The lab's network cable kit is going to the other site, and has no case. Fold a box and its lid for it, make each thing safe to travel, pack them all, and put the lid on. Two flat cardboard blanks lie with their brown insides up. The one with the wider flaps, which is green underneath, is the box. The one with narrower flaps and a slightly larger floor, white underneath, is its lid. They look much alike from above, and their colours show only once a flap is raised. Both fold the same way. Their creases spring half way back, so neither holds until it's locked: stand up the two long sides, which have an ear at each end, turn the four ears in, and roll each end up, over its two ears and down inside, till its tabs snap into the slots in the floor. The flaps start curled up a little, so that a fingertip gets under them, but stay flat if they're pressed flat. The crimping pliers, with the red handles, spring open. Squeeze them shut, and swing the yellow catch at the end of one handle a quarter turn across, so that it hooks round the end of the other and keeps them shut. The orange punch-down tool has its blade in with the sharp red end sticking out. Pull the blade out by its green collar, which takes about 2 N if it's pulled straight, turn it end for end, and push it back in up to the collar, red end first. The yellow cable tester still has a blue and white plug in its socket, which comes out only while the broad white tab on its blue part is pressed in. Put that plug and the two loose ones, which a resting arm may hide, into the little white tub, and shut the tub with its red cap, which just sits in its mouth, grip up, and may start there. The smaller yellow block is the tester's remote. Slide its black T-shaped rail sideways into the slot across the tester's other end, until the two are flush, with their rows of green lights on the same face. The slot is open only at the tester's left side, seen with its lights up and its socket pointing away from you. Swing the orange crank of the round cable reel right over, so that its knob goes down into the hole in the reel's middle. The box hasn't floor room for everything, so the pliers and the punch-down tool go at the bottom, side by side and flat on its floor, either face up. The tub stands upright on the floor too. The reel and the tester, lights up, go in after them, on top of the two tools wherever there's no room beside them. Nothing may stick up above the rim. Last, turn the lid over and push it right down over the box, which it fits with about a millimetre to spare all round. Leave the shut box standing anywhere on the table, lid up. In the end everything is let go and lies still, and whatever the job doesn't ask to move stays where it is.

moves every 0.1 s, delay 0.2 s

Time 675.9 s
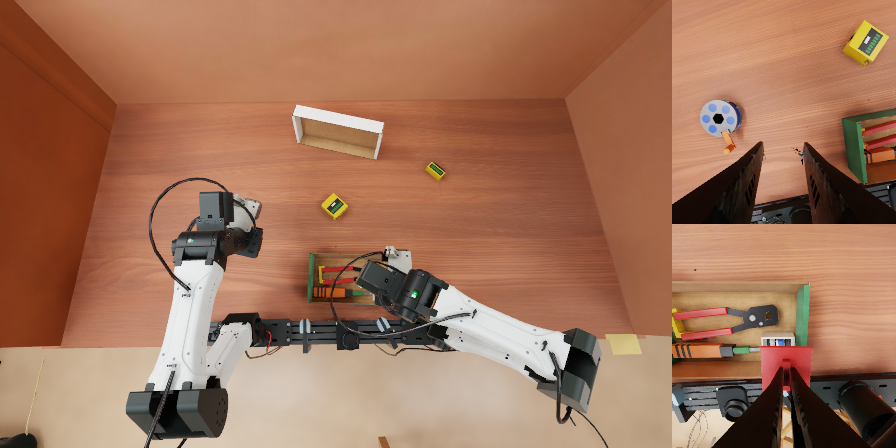C573 R539694265502598519600499494007 L450685296507594532598500478041

R496511496
R496509496
R495509496
R495508496
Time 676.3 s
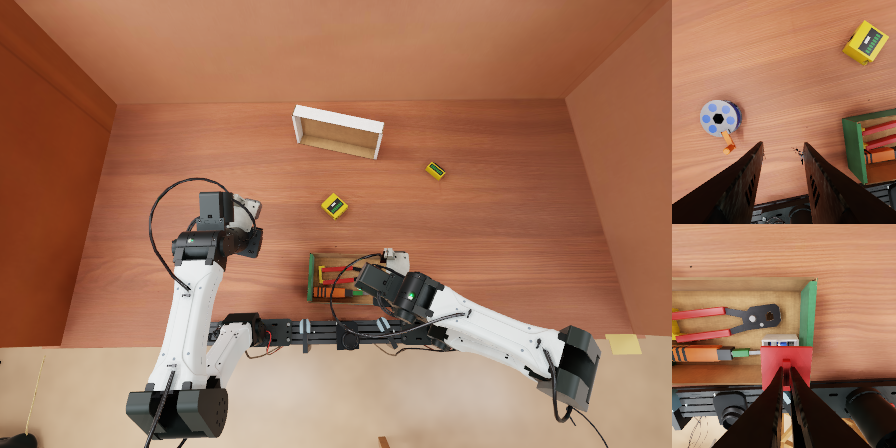C573 R539698265502598519600499494007 L450685296507594532598500478041

R495508496498500501493
R495505496
R496503496
R495501497
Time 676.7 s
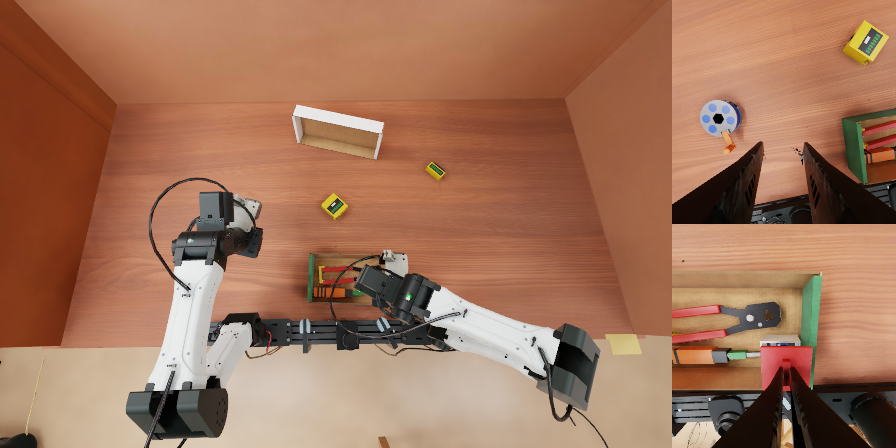C573 R539701265502598519600499495007 L450685296507594532598500478041

R495500497
R494499497
R494500497
R494500497
R494500498
R495500497
R495500497
R495499497
R495499497
R495499497
R492504498498500502493
R490508499498499502493
R491510498
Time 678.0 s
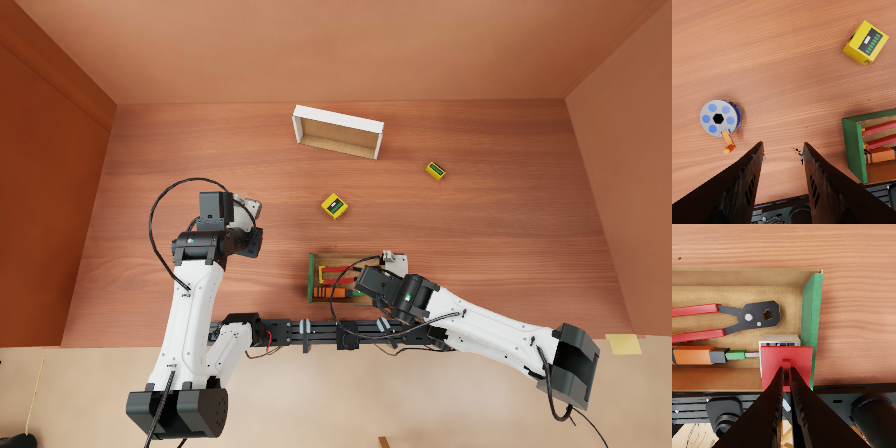C573 R539702265501598519600499495007 L450685296507594532598500478041

R495510496
R496510496
R497509496
R497509496
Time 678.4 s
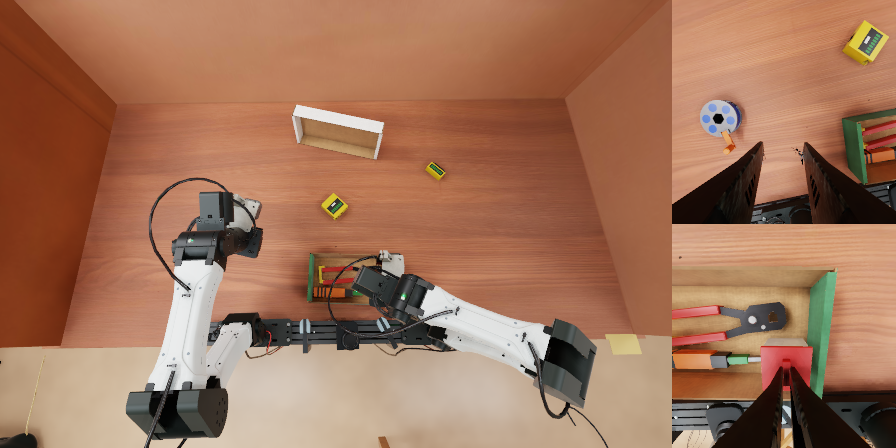C573 R537705265500598520600500495007 L450685296507594532598500478041

R498506496
R500505496498500501493
R500505495
R500505494497499501493
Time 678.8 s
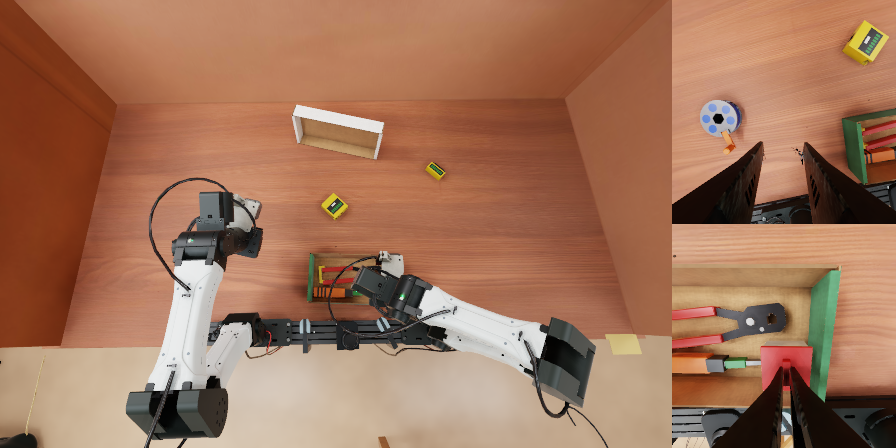C573 R537706266501598521600500495007 L450685296507594532598500478041

R500505494497499500493
R500505494497499500493
R499505495496499500493
R500505495496499500493
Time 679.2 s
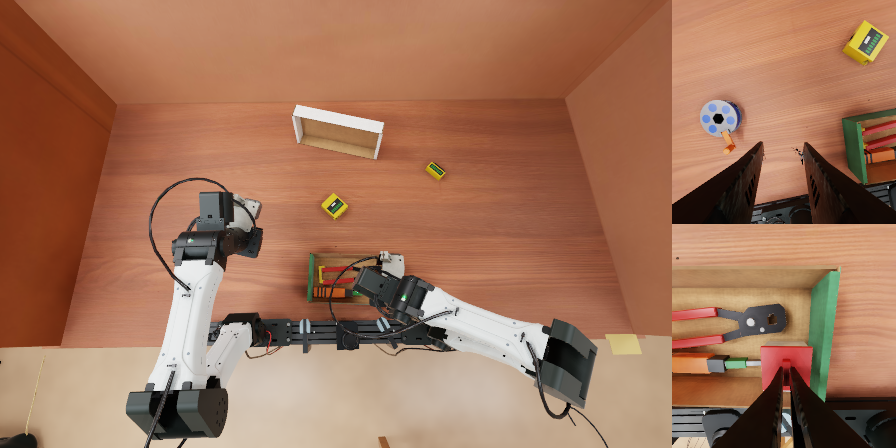C573 R537706266500598522600501495007 L450685296507594532598500478041

R500505495496500499493
R499505494496500500493
R499505494497500500493
R499505495497499500493
R500505495496499499493
R499505495496500500493
R499505494496500500493
R495493496498499502493
R491481498499498504493
R490476499499498504493
R487472501500499506493
R489481499499499504493
R493491498498499503493
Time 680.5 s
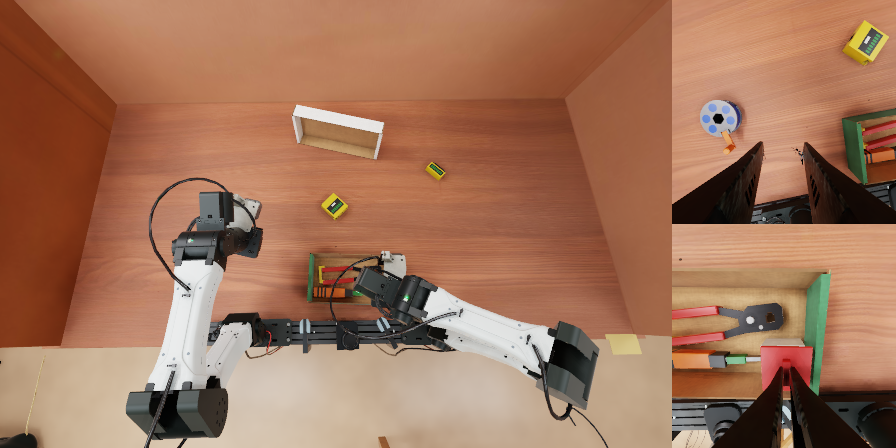C573 R538703265500598521600501495007 L450685296507594532598500478041

R495497497497499501493
R496500496497500501493
R498502496497500500493
R499502495496500500493
R499501495496500500493
R499501495497500500493
R499501496497500500493
R499501496497500500493
R499501496497500500493
R499501496497500500493
R499501496497500500493
R499501496
R499500497
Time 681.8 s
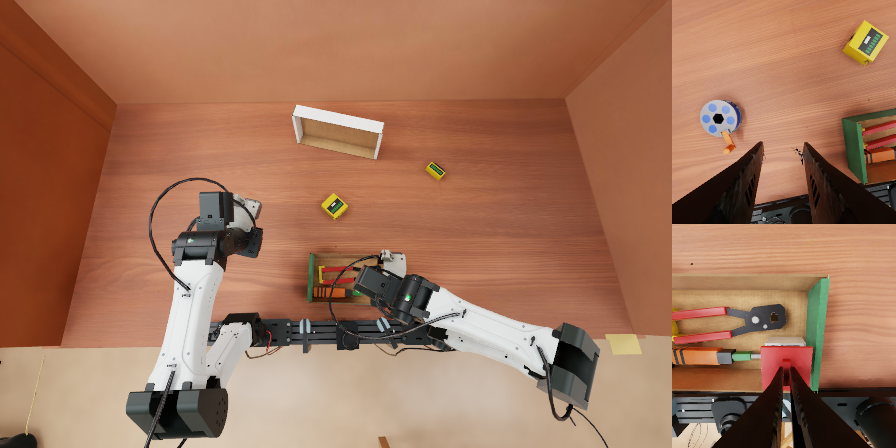C573 R537701265500598521600501496007 L450685296507594532598500478041

R498499499
R498499499
hold
hold
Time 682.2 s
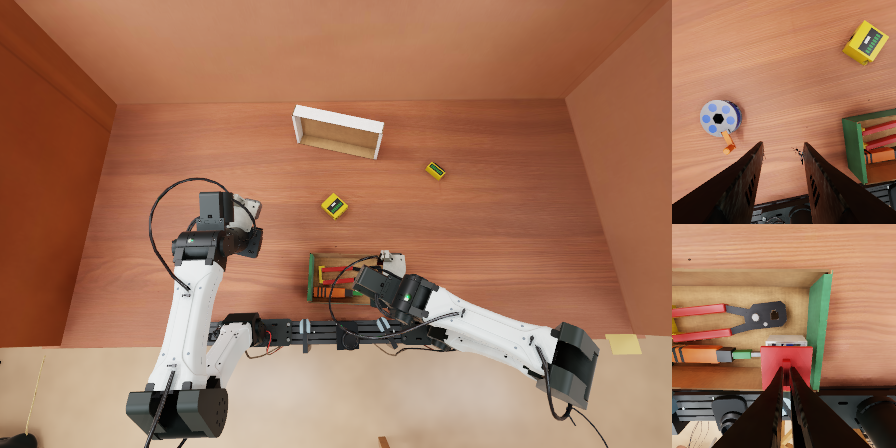C573 R537702264500598519600501495007 L450685296507594532598500478041

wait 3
R498499500
R498498500
R498503500500499501493
R498507500500498503493
R499507500500498502493
R501509499500498500493
R501509500
R501510500500498499493
